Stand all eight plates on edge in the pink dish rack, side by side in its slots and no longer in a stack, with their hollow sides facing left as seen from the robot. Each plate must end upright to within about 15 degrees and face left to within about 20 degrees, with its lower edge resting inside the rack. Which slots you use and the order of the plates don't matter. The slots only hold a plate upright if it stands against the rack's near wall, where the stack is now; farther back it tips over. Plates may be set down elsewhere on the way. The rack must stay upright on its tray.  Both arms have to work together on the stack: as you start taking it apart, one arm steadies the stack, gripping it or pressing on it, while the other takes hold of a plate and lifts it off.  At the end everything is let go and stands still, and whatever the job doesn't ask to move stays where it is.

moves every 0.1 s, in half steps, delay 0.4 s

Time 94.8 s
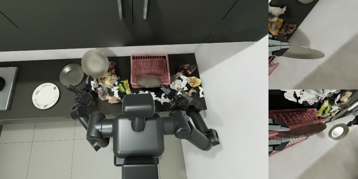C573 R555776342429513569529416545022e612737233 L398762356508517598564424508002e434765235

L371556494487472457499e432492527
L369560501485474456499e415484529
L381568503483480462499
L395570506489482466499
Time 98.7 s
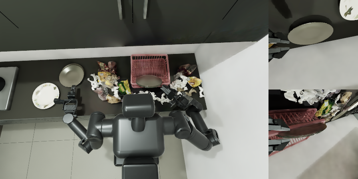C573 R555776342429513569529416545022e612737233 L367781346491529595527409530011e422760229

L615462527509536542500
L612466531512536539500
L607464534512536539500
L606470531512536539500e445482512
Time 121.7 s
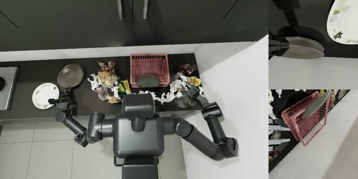C573 R594761344450535579564453561022e620714221 L347793346488549586494413549002e411760242

L498496501
L500496500
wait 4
L500516500502500499499
L499530502
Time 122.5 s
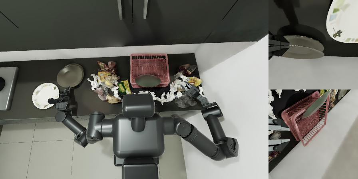C573 R594761344450535579564453561022e620714221 L347792346488548587495412548002e411760242

L500538500
L501530502502502501499
L501520504
L503518503
L501508504
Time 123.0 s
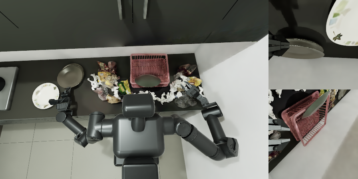C573 R594761344450535579564453561022e620714221 L346797346488548587494412547002e411760242

L501502504
hold
hold
L502502501500500500514
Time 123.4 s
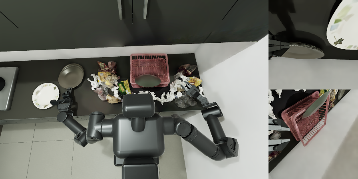C573 R594761344450535579564453561022e620714221 L346800346488546588494411546002e411760242

L502504501500500500511
L506492479500500500508
L508480457
L535458462504502499500
L563440482513502499500
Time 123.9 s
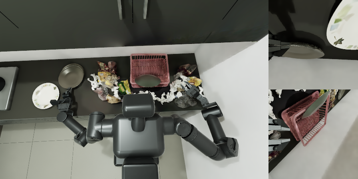C573 R594761344450535579564453561022e620714221 L346800346488546588494411546011e411760241

L593426509519504499500e562512457
L602422522521504498500e561508459
L618430530519510497500
L620434531518512495500
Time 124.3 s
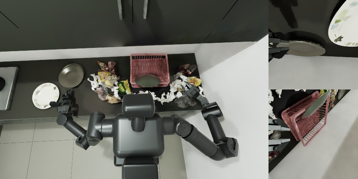C573 R594761344450535579564453561022e620714221 L353790342489541590495409541011e417761236

L625442534515518490500e526496474
L627448537511522489500e504490470
L636466533505530489500
L637470536506534485500
